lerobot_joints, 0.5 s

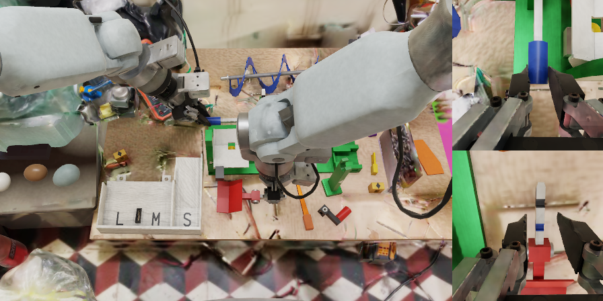R joints 29 88 -116 80 -99 37 10, 395 -50 25, -1 -9 -100, -100 1 1, 27. L joints -22 -65 101 -56 -61 -1 40, 552 95 82, 2 -49 -87, -100 -3 0, 18. Camera 103 46 844, 44 1 -90, 1 -100 -1
{"right_j1.pos": 29.0, "right_j2.pos": 88.4, "right_j3.pos": -116.3, "right_j4.pos": 80.0, "right_j5.pos": -98.6, "right_j6.pos": 37.4, "right_j7.pos": 9.5, "right_grip.pos": 29, "left_j1.pos": -21.7, "left_j2.pos": -64.6, "left_j3.pos": 100.7, "left_j4.pos": -56.3, "left_j5.pos": -60.8, "left_j6.pos": -1.4, "left_j7.pos": 40.5, "left_grip.pos": 19}

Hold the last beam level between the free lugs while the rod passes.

{"right_j1.pos": 26.9, "right_j2.pos": 88.3, "right_j3.pos": -115.9, "right_j4.pos": 77.9, "right_j5.pos": -100.1, "right_j6.pos": 37.5, "right_j7.pos": 9.9, "right_grip.pos": 26, "left_j1.pos": -21.7, "left_j2.pos": -64.6, "left_j3.pos": 100.7, "left_j4.pos": -56.3, "left_j5.pos": -60.8, "left_j6.pos": -1.4, "left_j7.pos": 40.5, "left_grip.pos": 16}
